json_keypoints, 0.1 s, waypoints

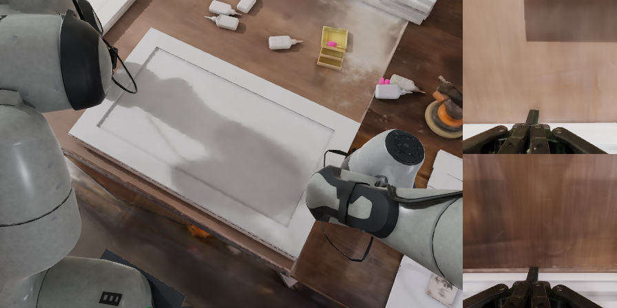R 463 -39 27, -1 12 -99, -100 2 1, 0. L 472 645 27, 1 -11 -99, 100 -4 2, 1. Camera 106 56 955, 33 18 -93, 47 -88 0
{"right": {"points": [463.7, -53.1, 146.0, 472.9, -39.5, 26.7, 453.0, -39.1, 26.9]}, "left": {"points": [471.1, 658.2, 146.5, 482.8, 645.1, 27.4, 462.1, 645.9, 27.1]}}

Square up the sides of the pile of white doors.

{"right": {"points": [465.4, -26.1, 139.5, 474.9, -10.2, 20.5, 454.9, -9.9, 20.7]}, "left": {"points": [467.3, 622.3, 142.8, 477.8, 605.0, 24.1, 457.5, 605.5, 24.0]}}
